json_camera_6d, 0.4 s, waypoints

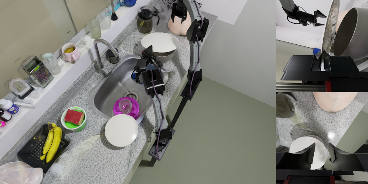R 285 -513 1273, 7 16 98, 98 16 -9, 53. L 93 -304 1205, 64 -74 20, 21 42 88, 4. Camera 1223, 0 -51 -86
{"right": {"position": [0.285, -0.513, 1.273], "rotation": [0.170, -0.974, 0.150, 0.983, 0.157, -0.091], "gripper": 0.053}, "left": {"position": [0.093, -0.304, 1.205], "rotation": [0.739, 0.524, -0.424, 0.212, 0.416, 0.884], "gripper": 0.004}}

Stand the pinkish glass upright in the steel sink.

{"right": {"position": [0.284, -0.510, 1.277], "rotation": [0.171, -0.974, 0.147, 0.983, 0.159, -0.092], "gripper": 0.052}, "left": {"position": [0.092, -0.309, 1.188], "rotation": [0.755, 0.557, -0.346, 0.180, 0.331, 0.926], "gripper": 0.000}}
